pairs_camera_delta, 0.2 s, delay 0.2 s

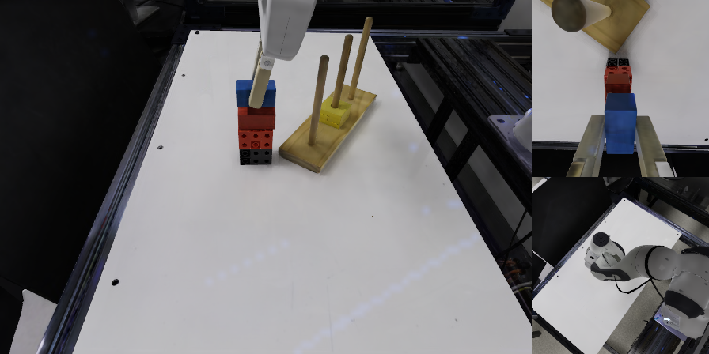R -15 -131 477, -22 68 70, 5 72 -69, 29. Camera 402, 2 -68 -73

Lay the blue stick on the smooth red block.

position x=+1 y=+0 z=+4 rotation rx=+0.1 ry=-0.1 rz=+0.2 grip=-29
